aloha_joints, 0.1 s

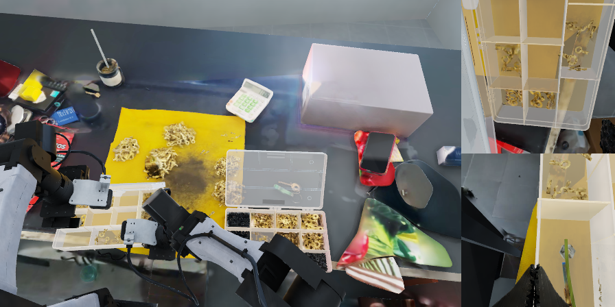R joints 57 108 61 -12 -26 -33, 171 173 49, -11 63 -77, 99 15 -2, 2. L joints 21 81 70 -76 0 102, 226 319 158, 5 2 -100, -99 -15 -5, 90. Camera 42 -37 800, 49 2 -87, 9 -100 2
[0.369, 1.409, 1.226, -1.327, 0.008, 1.789, 0.96, 1.003, 1.878, 1.067, -0.202, -0.450, -0.585, 0.02]

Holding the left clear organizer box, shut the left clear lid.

[0.378, 1.369, 1.219, -1.353, 0.016, 1.801, 0.97, 1.003, 1.878, 1.067, -0.202, -0.450, -0.585, 0.00]
